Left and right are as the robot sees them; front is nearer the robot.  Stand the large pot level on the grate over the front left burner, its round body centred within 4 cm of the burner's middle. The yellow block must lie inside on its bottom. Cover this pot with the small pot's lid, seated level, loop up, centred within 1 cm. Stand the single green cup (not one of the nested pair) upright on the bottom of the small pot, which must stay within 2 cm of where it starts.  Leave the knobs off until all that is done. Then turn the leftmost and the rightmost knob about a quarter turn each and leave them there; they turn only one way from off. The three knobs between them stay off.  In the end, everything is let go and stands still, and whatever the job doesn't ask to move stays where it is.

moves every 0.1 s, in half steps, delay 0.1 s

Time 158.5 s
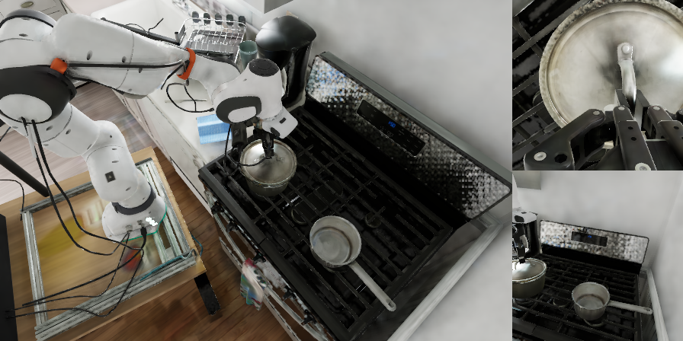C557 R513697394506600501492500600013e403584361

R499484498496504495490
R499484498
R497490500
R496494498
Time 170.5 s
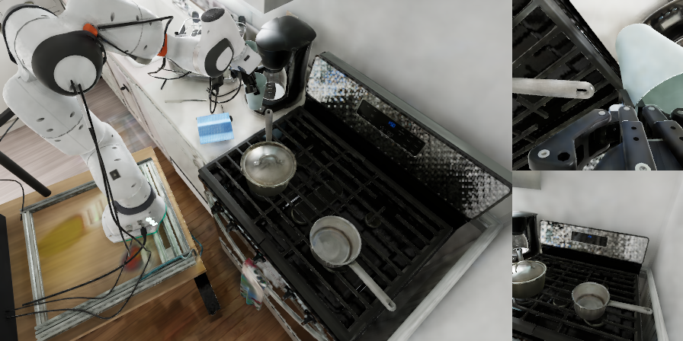C557 R504689460534593515496486599005e406584372

R509404364496530505495
R518434370498528504495
R521456383498526504495
R520474396498524504495
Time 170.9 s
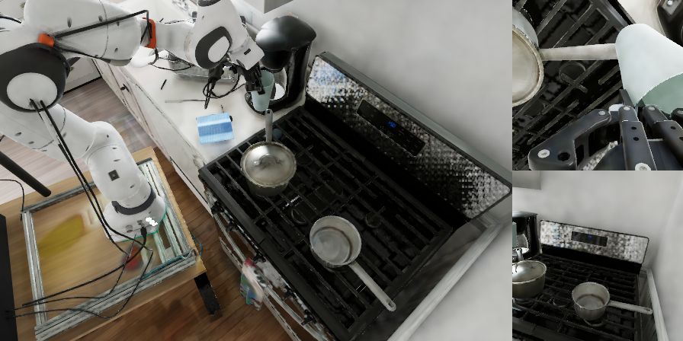C557 R508674442537593509511486598005e395584364

R509486424498518507495
R513492426496520505495
R518494423496522505495
R526494414498524504495
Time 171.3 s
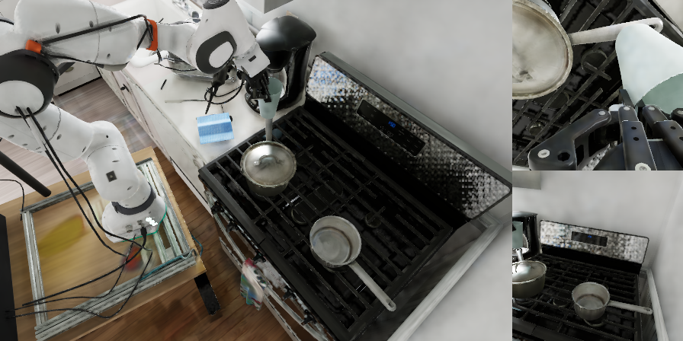C557 R513671430537593505521486597005e392585362

R519494429498520504495
R522494425497520502495
R525494422495522504495
R530494413495524504495
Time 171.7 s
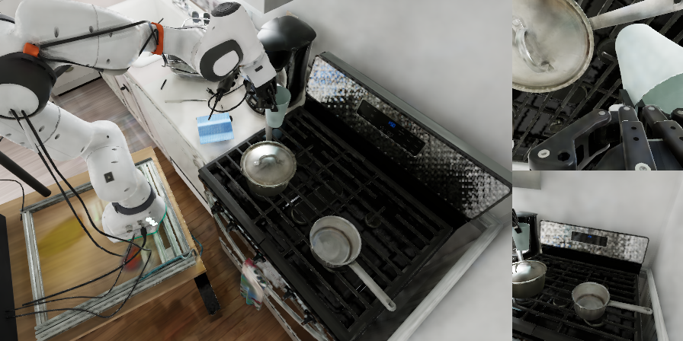C557 R518672420536593503530485594005e392585362

R524494428495520504495
R526494427495520504495
R529494424495520504495
R534496415495522504495
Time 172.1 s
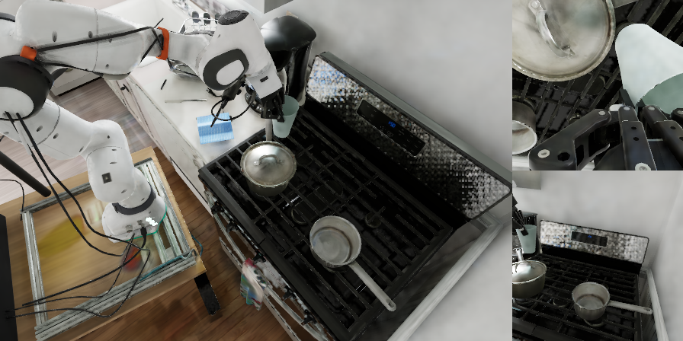C557 R523671410537593500538485591005e392585362

R528496430495518504495
R531498427495516504495
R532500425495516504495
R537500416495518504495
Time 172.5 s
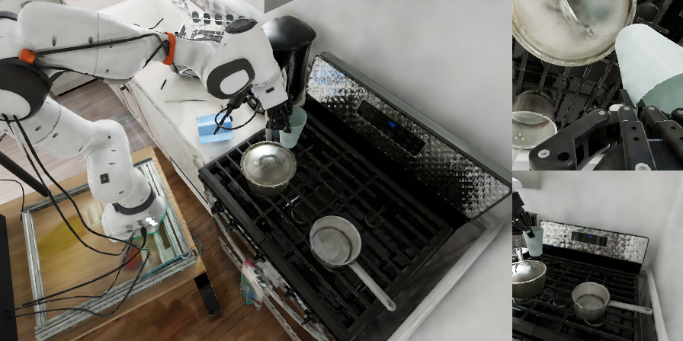C557 R528671398536593497547485587005e393585362

R531498430495514504495
R532498429495514504495
R534498425495514504495
R537500416495514504495
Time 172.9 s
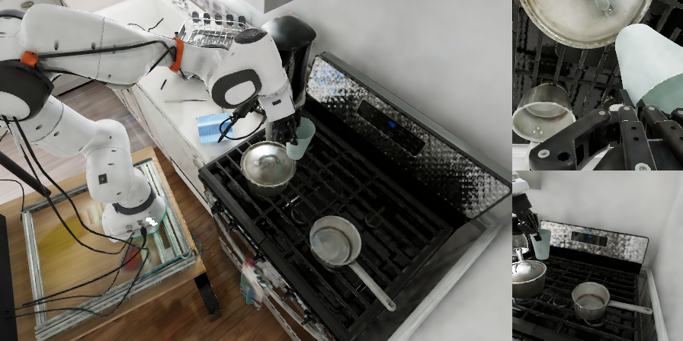C557 R532672386536593494554485583005e396584362

R532500429495510504495
R534500428495510504495
R534500425497510502495
R539500414497510502495
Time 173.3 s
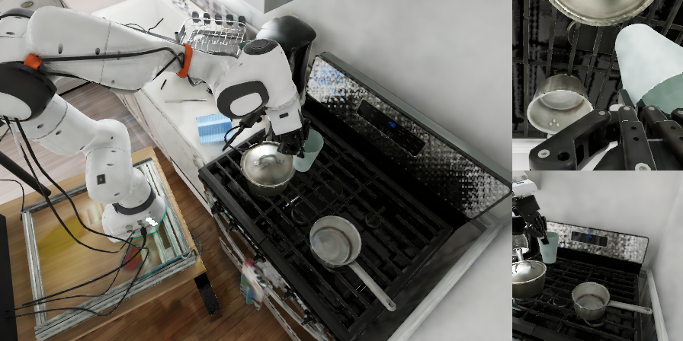C557 R536672375535593491560486579005e399584362

R533498431497506502495
R534500428496506501495
R537500426496508501495
R540500416497508502495
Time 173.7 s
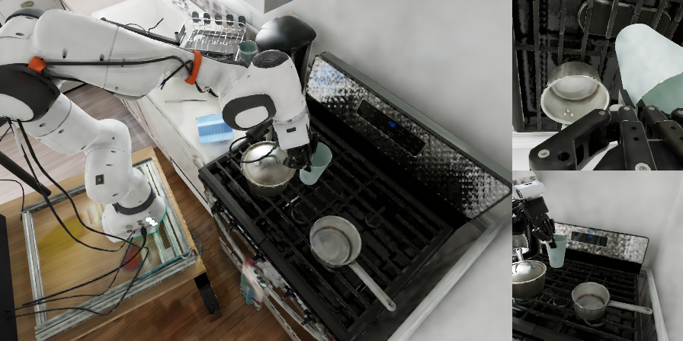C557 R539673365534593489564486576005e402584362

R533500431497506502495
R537500428497506502495
R538502427497506502495
R541502418498508501495
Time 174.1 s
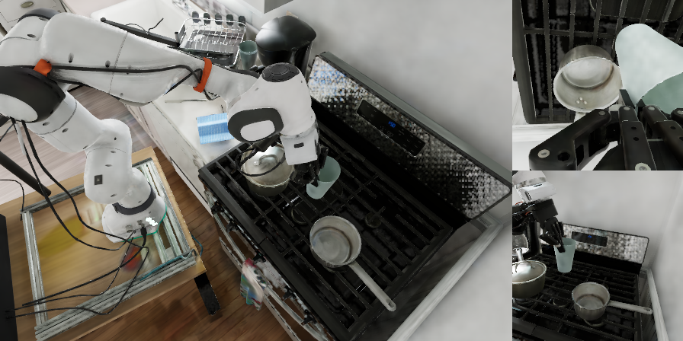C557 R544673352533593486568486572005e406584362

R536502434498506501495
R536502431500506503495
R538502430500508503495
R542502422501508502495
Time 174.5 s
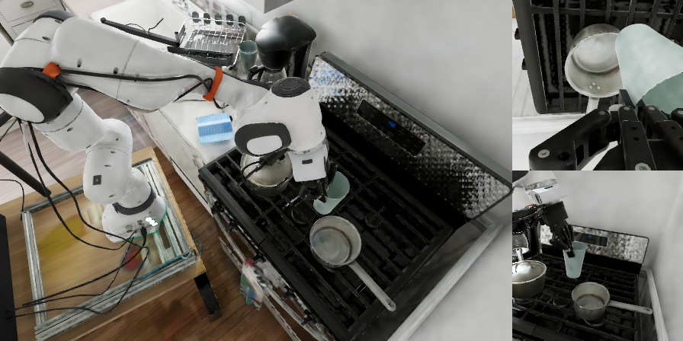C557 R548674341532593483572487568005e411585362

R535502437501506502495
R537518438502506503495
R537532438502506503495
R539544434501506502495
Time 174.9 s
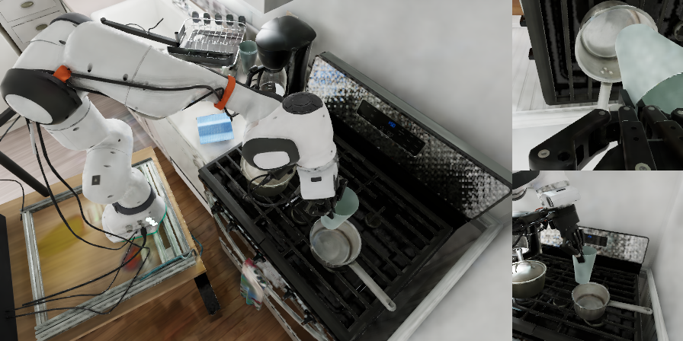C557 R551675330531593482575487565005e417586361

R534564448
R527582465
R520588483502500503495
R514590495
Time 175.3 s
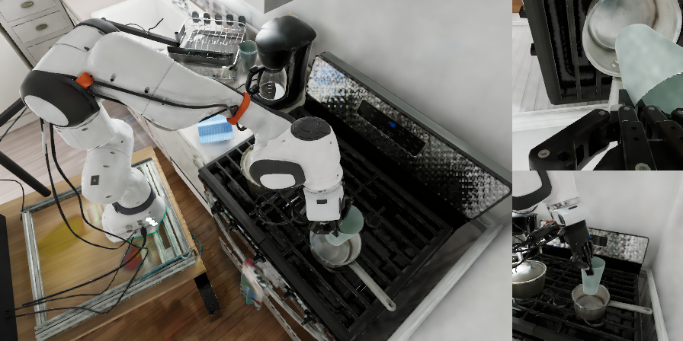C557 R555684322531593480577488562005e425587361

R508584501
R502572503
R500560503
R498546504
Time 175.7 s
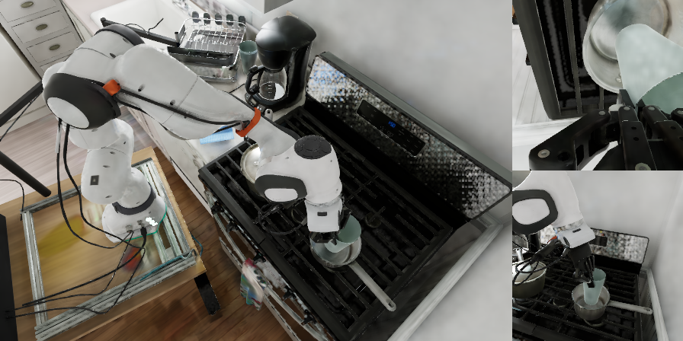C557 R557696321530593480578488562005e432590362

R497536502
R497530502
R497526502
R497520502
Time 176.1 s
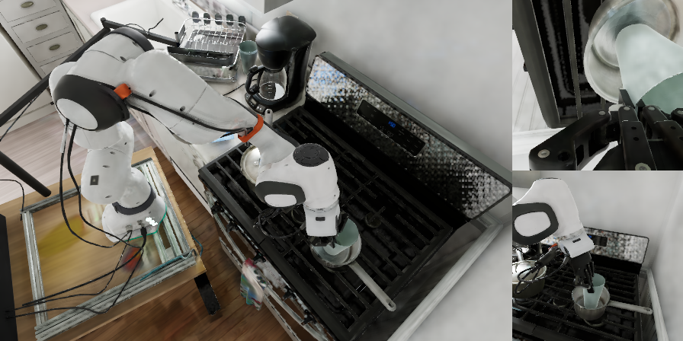C557 R557702321530593480578488562005e435591362

R496520505
R496520505
R496516505
R496514505
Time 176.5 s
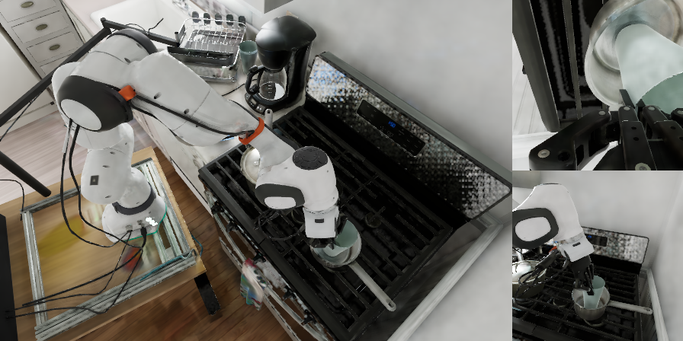C557 R557704321530593480578488562005e437592362

R496514505
R496510505
R495508504
R495506504
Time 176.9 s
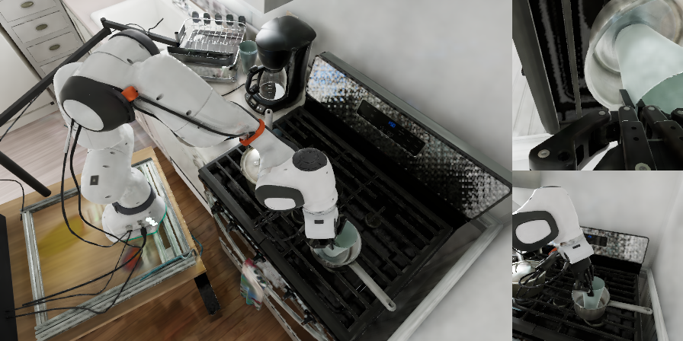C557 R557705321530593480578488562005e437592362

R495506504
R495506504
R495506504
R495506504
R496506505
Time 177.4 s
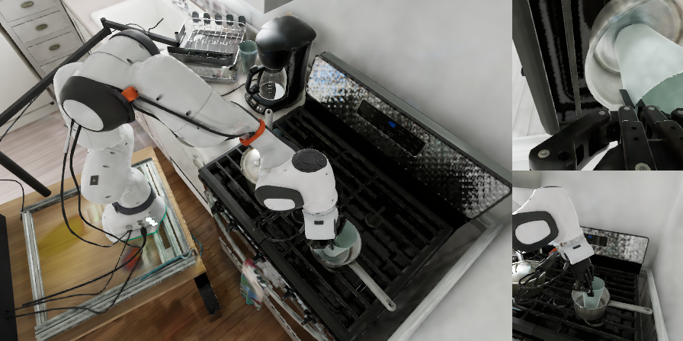C557 R557705321530593481577488562005e437592362

R496506505
R496506505
R496506505
R498502504500500500529
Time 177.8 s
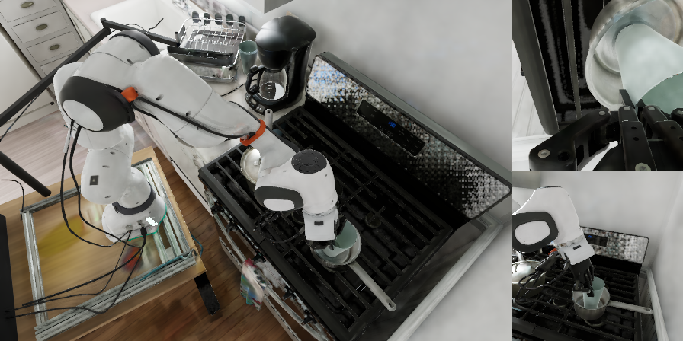C557 R557706321530593481577487563005e437592362

R500496500500500500529
R500494500500500500527
R502488499500500500517
R498474501500502500508
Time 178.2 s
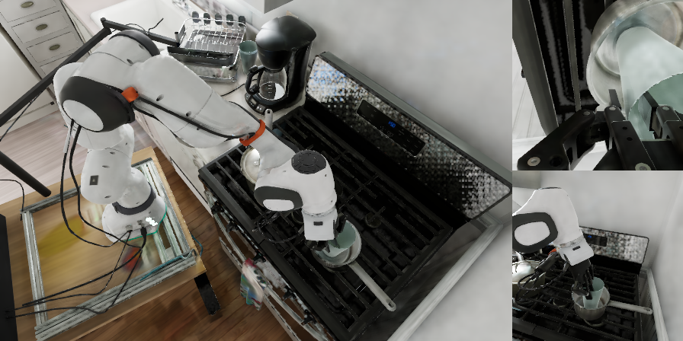C557 R556706321530594482577488563030e437592362

R494462505
R484438509
R475416513
R457426489510498493500
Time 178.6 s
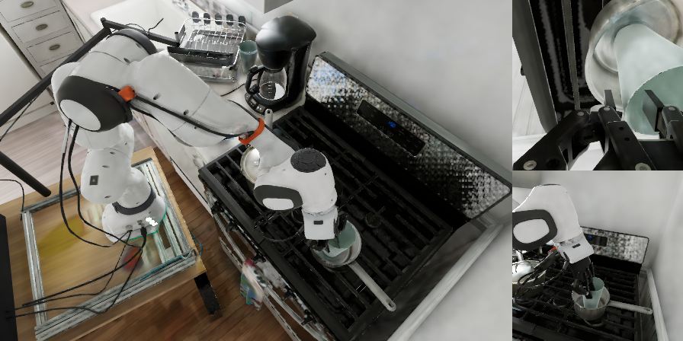C557 R556703321531593482577487563034e435591361

R440446465519496486500
R434470454521496485500
R437494437521494482506
R443508435523494478506
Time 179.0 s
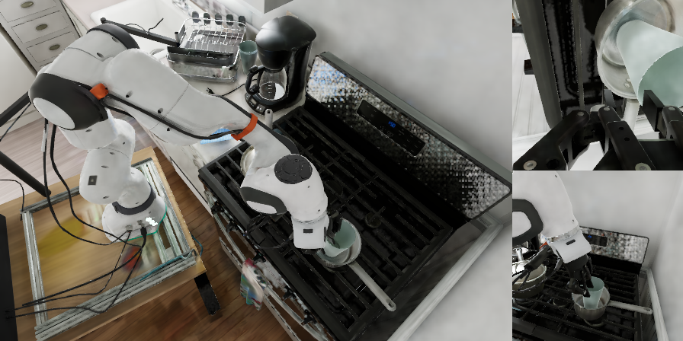C557 R550697317536593491575477562035e428588360

R451516437523494478505
R455520432522492476500
R458520429524492475500
R463520433523492478500
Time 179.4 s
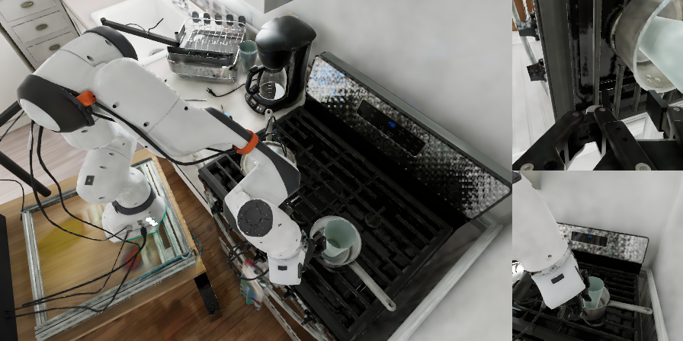C557 R542701306547588504570460560040e426588357

R469526434527490475506
R477528432528490474506
R487526435527490475500
R493534430527490475500
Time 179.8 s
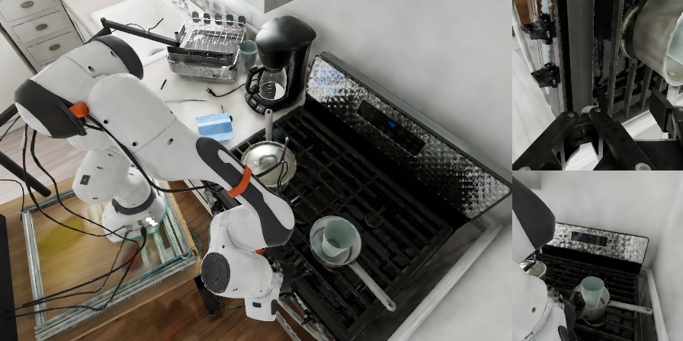C557 R534707297557580517562444555047e428589353

R499544431528490474500
R503542440525490479500
R507554438526490478507
R508560440528490477507
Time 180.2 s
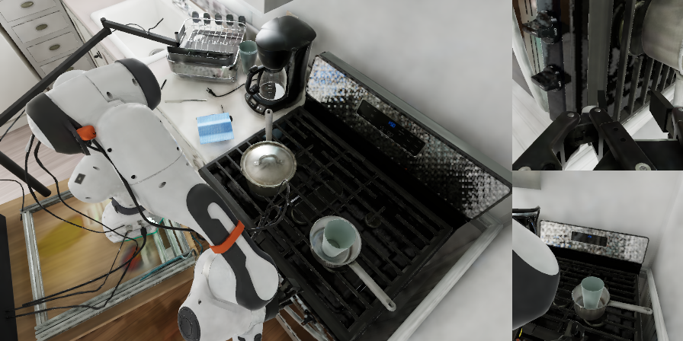C557 R530713290565570529553431549047e434593347

R510554446526490478505
R511566445526490478500
R514572448528490477500
R518566454526490478500
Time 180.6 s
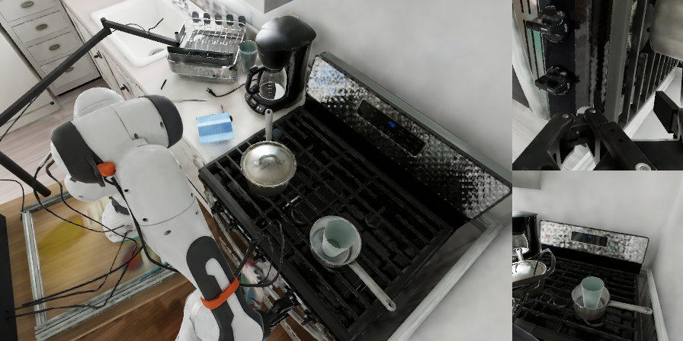C557 R528723283572556541541418540054e444604335

R521576457529488479507
R523580461531488477507
R524576465529488479505
R522584466528488477500
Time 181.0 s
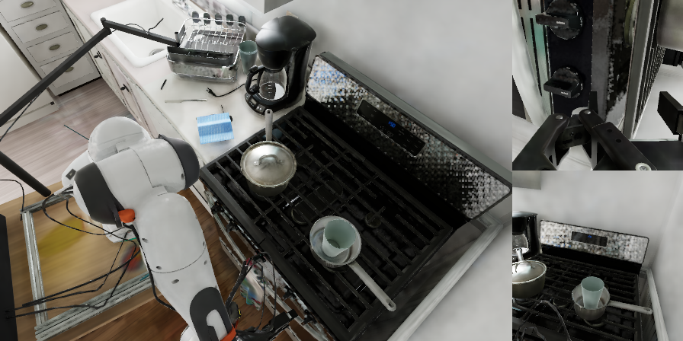C557 R529734278577541550530409529061e450618322

R525584469528488477500
R524580472527486480500
R521560477521488485500
R520550480518488487507
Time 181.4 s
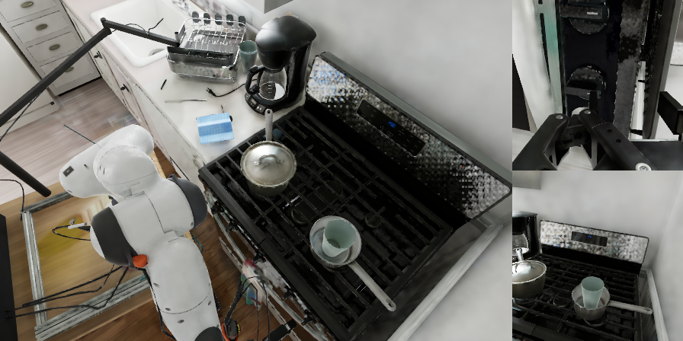C557 R531746274579526556519403518061e452636310

R518540484516488488507
R518532487517488490505
R515530489516490491500
R512526489515490494500
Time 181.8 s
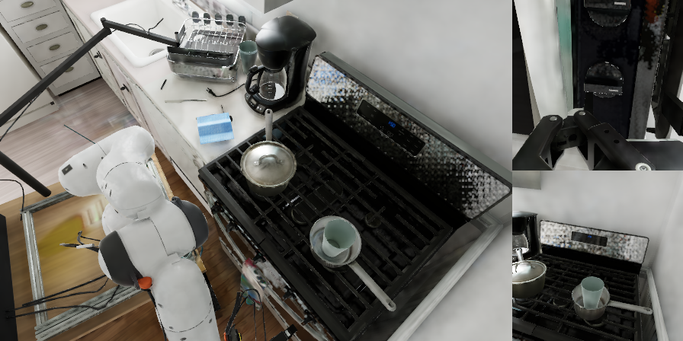C557 R532753272579517559511401513068e451649304

R508522491515490497500
R510516493516490498500
R508514494514490499500
R509514496514492499500
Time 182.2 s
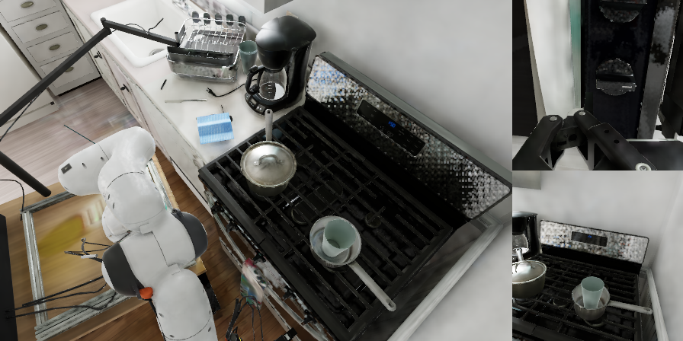C557 R533757271579511560507401510068e450658301

R508512497514492499500
R504508499513492501500
R503502500511492502500
R501498502510492503500
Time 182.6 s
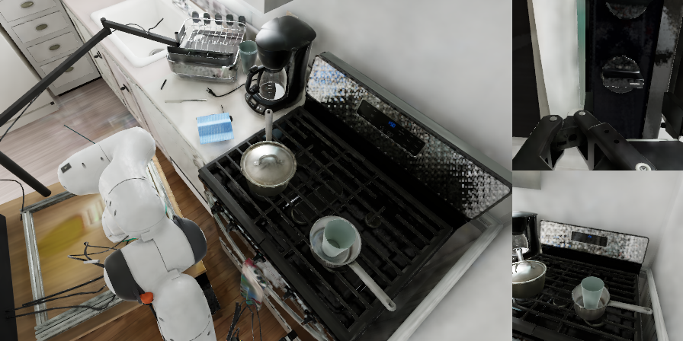C557 R534759270579508561505400507068e449663300

R502494503508492504500
R502494503508492504500
R501496504506494505500
R498500504504494505500
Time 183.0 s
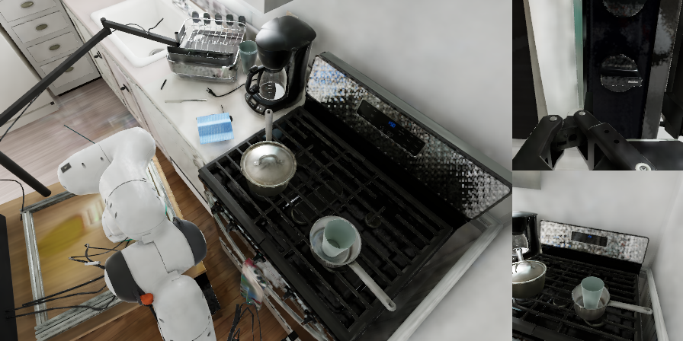C557 R535758270578506562504400505068e449665300

R495504506502496503500
R492506506
R494506505
R494502502
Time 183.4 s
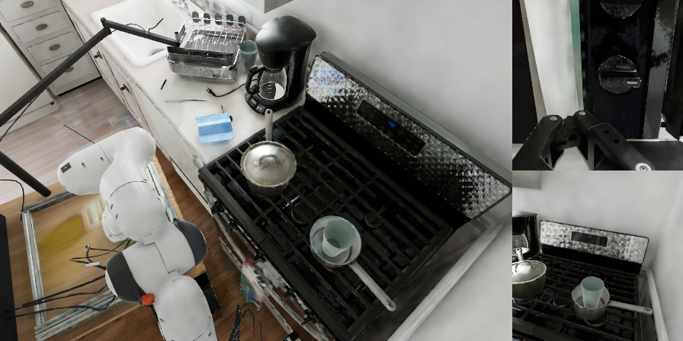C557 R535759270577506563505400503068e449666300

hold
hold
hold
hold
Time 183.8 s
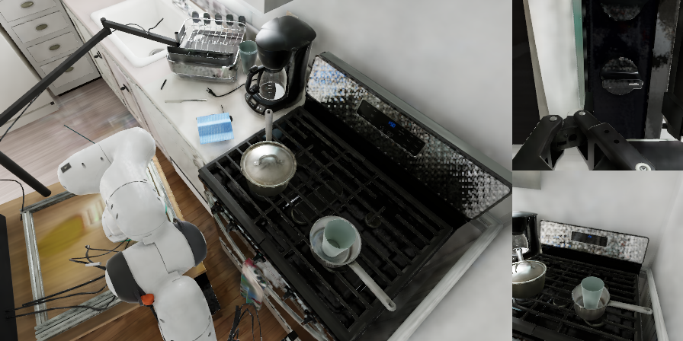C557 R534759270577506564506400503068e449666300

hold
R508498507
R515500514
R528500524
R542500534
R536502528
R539504526
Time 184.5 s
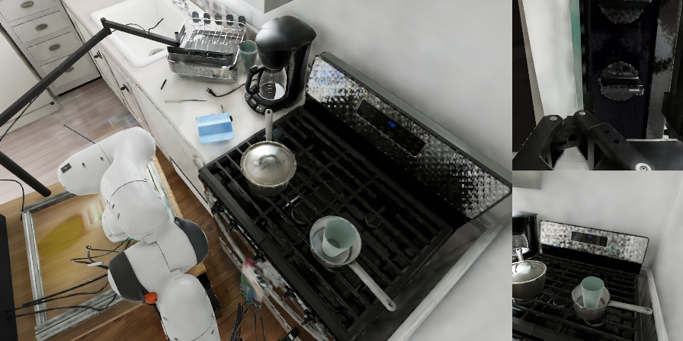C557 R536759274576506565505400503068e450666301

R537506520497506502500
R533506515497506502500
R532504514498508501494
R531504512498508501494
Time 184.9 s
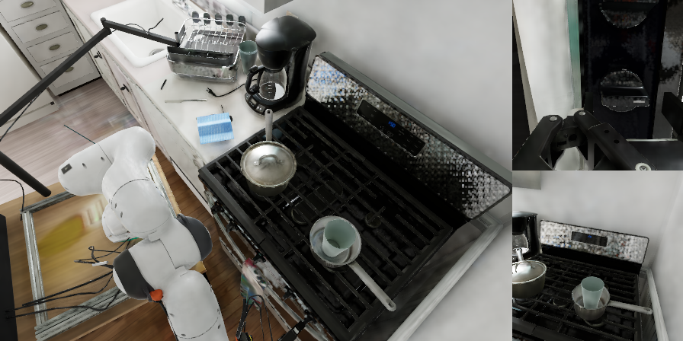C557 R540759277575506566505400503068e452666302

R530502510498508501495
R526502505498510501500
R525502504500510503500
R525502504500510503500
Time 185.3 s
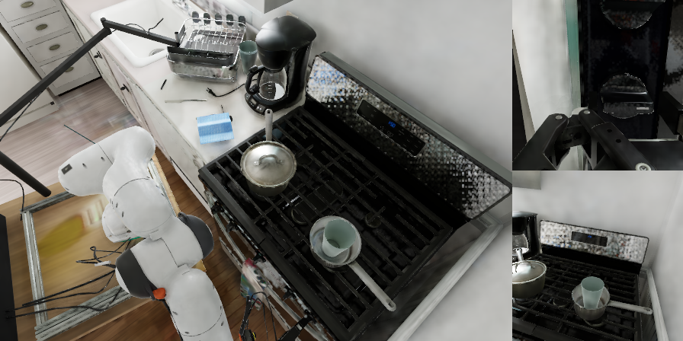C557 R542759279574506567505400503061e453666303

R521502502500510503494
R516500501498510501494
R512500499498510501460
R510500500498510501460
